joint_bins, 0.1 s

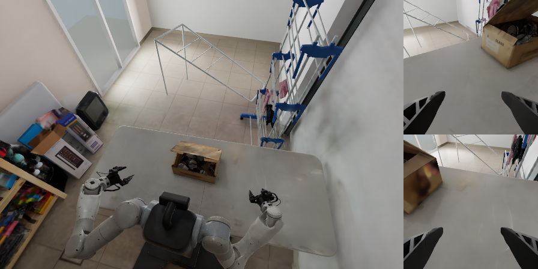R joints -104 -71 139 -112 -13 38 79, 352 -412 172, 74 30 -60, 37 -93 -1, 82. L joints 153 -49 -147 -105 -40 8 -54, 277 453 182, 75 -40 -52, -48 -88 -3, 82. Camera -139 -166 1412, 56 14 -82, 24 -97 0

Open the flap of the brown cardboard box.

128 128 128 128 128 128 128 255 127 126 130 124 128 128 131 255
